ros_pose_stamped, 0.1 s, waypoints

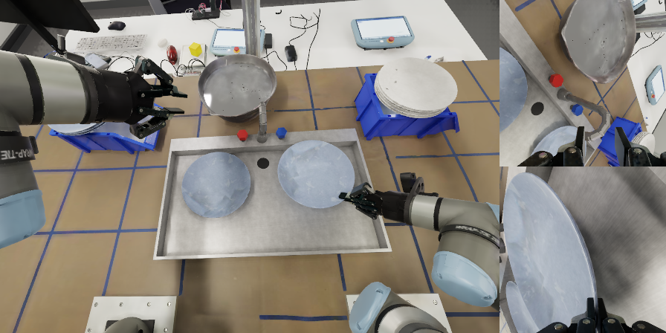R 386 -268 79, 39 62 -68, -51 -46 -72, 5. L 514 147 380, 53 -47 -71, 61 -38 70, 31. Camera 227 -10 687, 41 4 -91, -2 -100 -6
right_pose: {position: {x: 0.3863, y: -0.2684, z: 0.0792}, orientation: {x: -0.851, y: 0.336, z: -0.075, w: 0.396}}
right_gripper: {position: 0.0047}
left_pose: {position: {x: 0.5136, y: 0.1473, z: 0.3802}, orientation: {x: 0.819, y: 0.430, z: 0.134, w: 0.355}}
left_gripper: {position: 0.0306}

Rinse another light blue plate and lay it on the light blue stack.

right_pose: {position: {x: 0.3869, y: -0.2686, z: 0.0807}, orientation: {x: -0.852, y: 0.338, z: -0.074, w: 0.392}}
right_gripper: {position: 0.0000}
left_pose: {position: {x: 0.5137, y: 0.1474, z: 0.3808}, orientation: {x: 0.817, y: 0.432, z: 0.135, w: 0.359}}
left_gripper: {position: 0.0309}
